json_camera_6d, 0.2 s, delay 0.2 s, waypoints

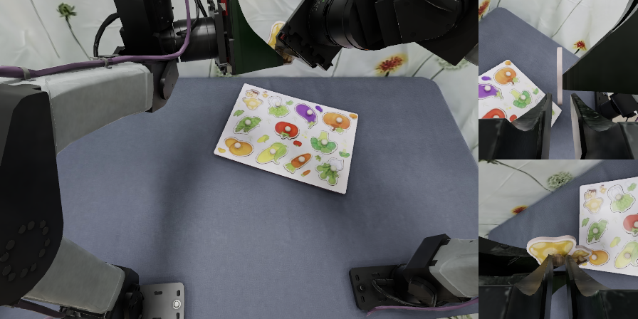R 72 -177 430, -15 -41 90, 78 51 36, 13. L 53 -162 450, 98 -16 13, 19 45 -87, 19. Camera 565, 4 -48 -88
{"right": {"position": [0.072, -0.177, 0.430], "rotation": [0.605, -0.757, -0.247, 0.783, 0.508, 0.360], "gripper": 0.013}, "left": {"position": [0.053, -0.162, 0.450], "rotation": [-0.081, -0.878, -0.472, 0.193, 0.451, -0.872], "gripper": 0.019}}

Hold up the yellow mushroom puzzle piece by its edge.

{"right": {"position": [0.072, -0.177, 0.430], "rotation": [0.604, -0.759, -0.243, 0.783, 0.507, 0.362], "gripper": 0.000}, "left": {"position": [0.054, -0.166, 0.449], "rotation": [-0.096, -0.874, -0.477, 0.212, 0.451, -0.867], "gripper": 0.019}}
